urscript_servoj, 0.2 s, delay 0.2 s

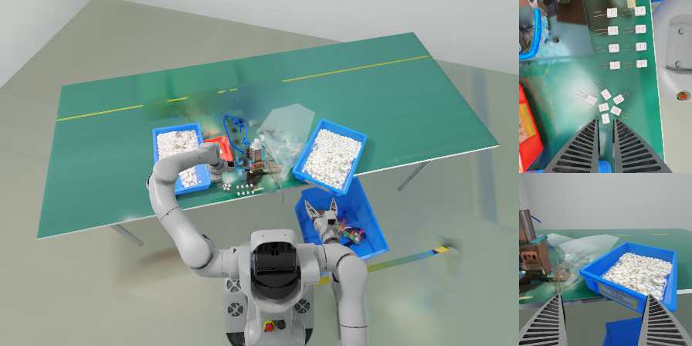R joints -129 2 8 -163 4 -16 6, 332 -256 172, 92 1 -38, 2 -100 2, 119. L joints -57 37 136 -91 -46 36 -45, 525 231 29, 0 -1 -100, -100 -4 0, 20. Camera -187 48 1417, 48 -2 -87, -5 -100 -1
servoj([-2.2473, 0.0413, 0.1416, -2.8439, 0.0705, -0.2853, 0.1107]) # right
rq_move(2) # right
servoj([-0.9876, 0.6524, 2.3652, -1.5828, -0.8044, 0.6321, -0.7911]) # left
rq_move(212) # left

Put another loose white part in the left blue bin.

servoj([-0.9666, 0.6484, 2.3642, -1.5694, -0.7963, 0.6247, -0.7812]) # left
rq_move(209) # left
